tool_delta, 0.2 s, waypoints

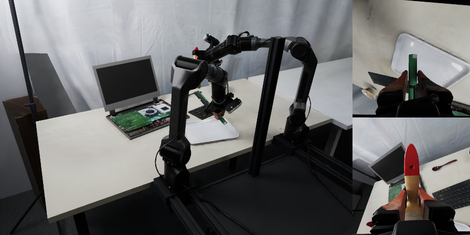R 99 369 1223, -61 54 58, 79 45 42, 25. L 196 554 1042, 14 94 32, -77 30 -56, 18. Camera 665, 0 48 88, 100 0 0

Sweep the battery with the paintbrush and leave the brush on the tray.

R482518468499500500475 L500500500500500500482
